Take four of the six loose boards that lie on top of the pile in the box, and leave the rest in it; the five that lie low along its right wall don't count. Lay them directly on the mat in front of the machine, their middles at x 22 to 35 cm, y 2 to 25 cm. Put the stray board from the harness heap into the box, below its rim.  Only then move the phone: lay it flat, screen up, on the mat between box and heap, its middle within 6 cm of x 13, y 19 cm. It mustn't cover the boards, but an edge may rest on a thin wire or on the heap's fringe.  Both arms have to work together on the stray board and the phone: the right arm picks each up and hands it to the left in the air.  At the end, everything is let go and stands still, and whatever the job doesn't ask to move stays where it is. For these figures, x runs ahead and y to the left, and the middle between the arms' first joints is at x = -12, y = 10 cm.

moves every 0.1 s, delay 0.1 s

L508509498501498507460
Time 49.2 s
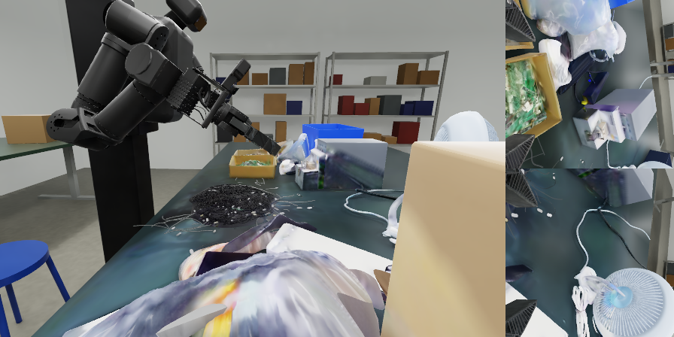C514 R518529402580557518523499403108e394517412 L499527564578557472465502406109e371495566

L515517495503496514460
L522513489504497515460
L523512488503496514460
L523510488504496514460
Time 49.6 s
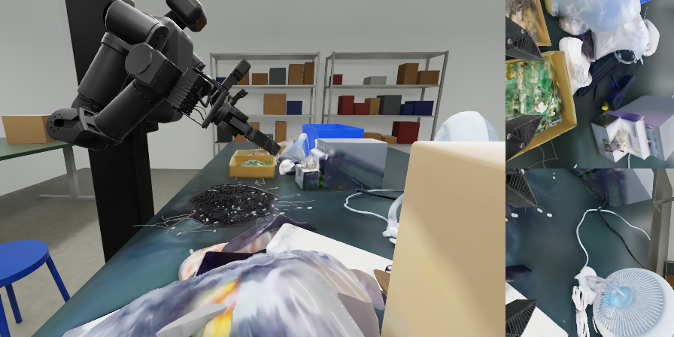C514 R518529402580557518523499403108e394517412 L503536562566573479471498404068e388505577

L514507497503497510460e554485558
L511511497504495516471e559466571
L512515494505493520485e570448580
L510522491506491526495e582439577
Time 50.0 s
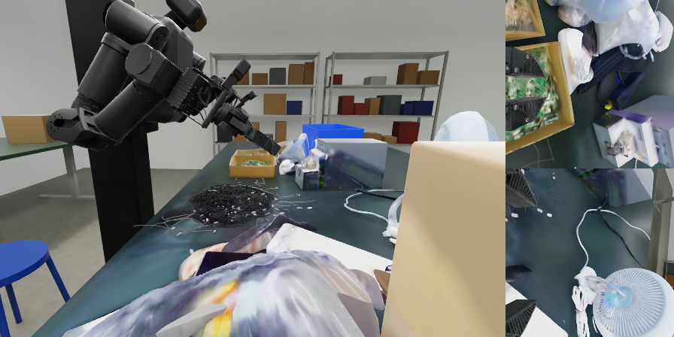C514 R518529402580557518523499403108e394517412 L509539557560578481473497404025e407505591

L504531492507489531500e590437564
L499538496509488533500e590445543
L497537498511490529500e577467516
L498529492509493524500e563493494
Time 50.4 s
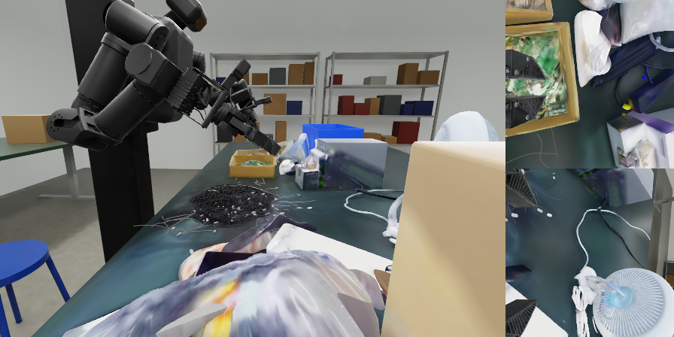C514 R518529402580557518523499403108e394517412 L512548550535593489484494402022e433490608

L500523484506495520500e551508482
L503519479503496516500
L502519482502497511500
L501518487502497508500e522500490
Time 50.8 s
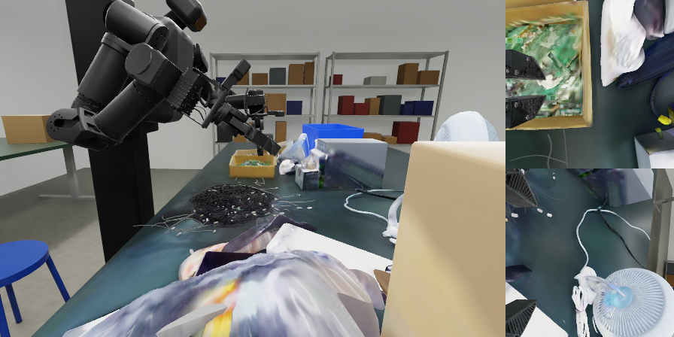C514 R518529402580557518523499403108e394517412 L511557544508600498492499400022e452491603

L499515493502498506500e517496495
L501512496501499503500
L501511498
L500509498
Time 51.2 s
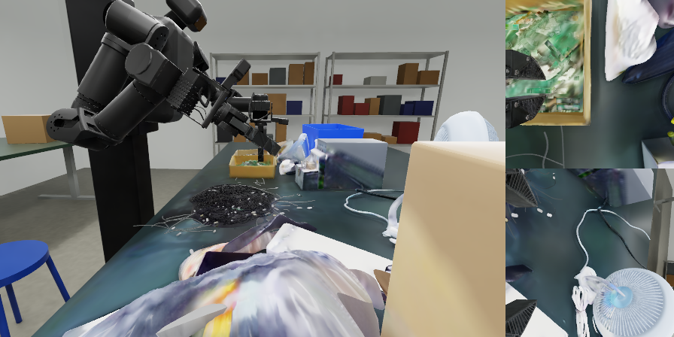C514 R518529402580557518523499403108e394517412 L511563542501600500495500400022e458491601

L499508498e507490504
L498508498e509486505
L501505503
L500504501
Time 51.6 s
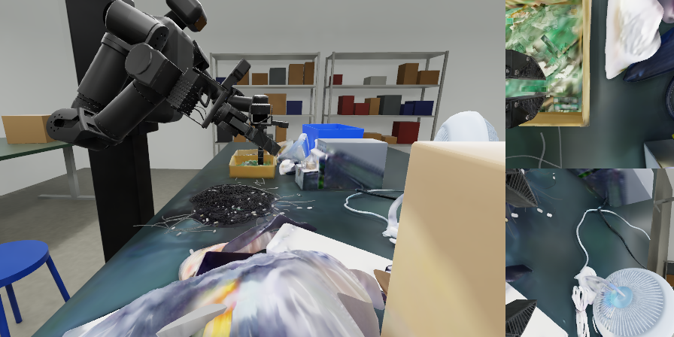C514 R518529402580557518523499403108e394517412 L511567541501600500495500400022e460489601

L500505500500500501500
L500506500e507492501
L500503499e507491502
L501500502
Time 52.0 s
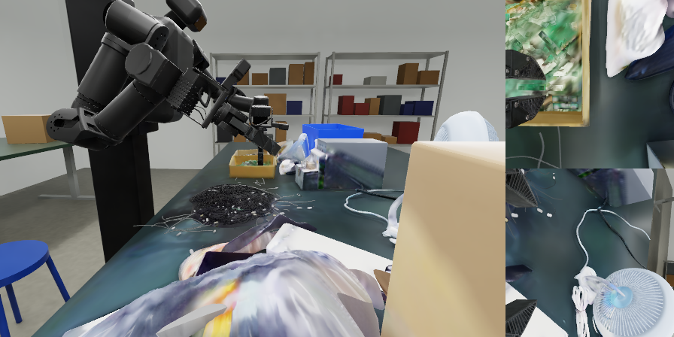C514 R518529402580557518523499403108e394517412 L511569541500600499495499400022e461488601

hold
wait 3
L500499499
L499499498
hold
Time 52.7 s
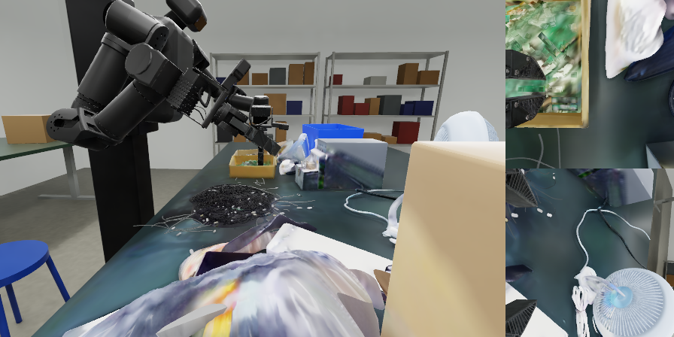C514 R518529402580557518523499403108e394517412 L511568541500600500495500400022e462486602

Le502496501
Le502496501
hold
hold
